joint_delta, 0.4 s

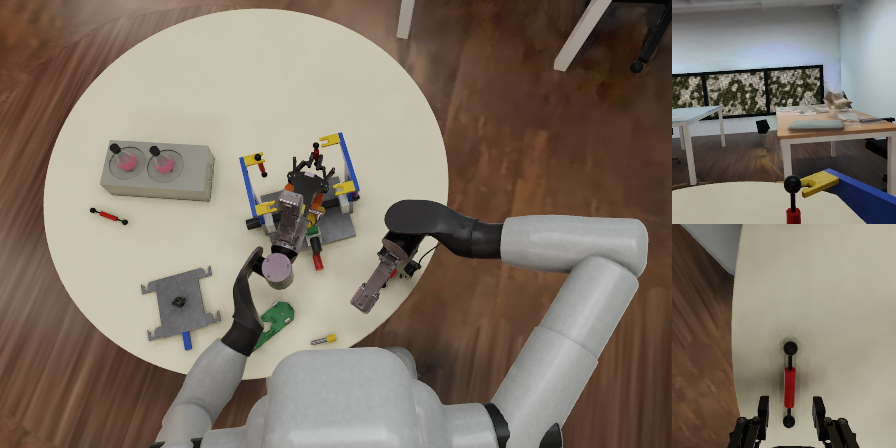R joints 98 41 -121 -111 7 20 61, 336 -149 58, 0 0 -100, 69 72 0, 37. L joints -12 14 35 -95 -17 7 14, 558 1 190, 92 -39 2, -39 -92 -3, 11. Camera 63 -4 1176, 33 -2 -94, -11 -99 -2

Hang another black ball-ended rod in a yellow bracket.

R500500500500500500500501 L490471494514499518517489
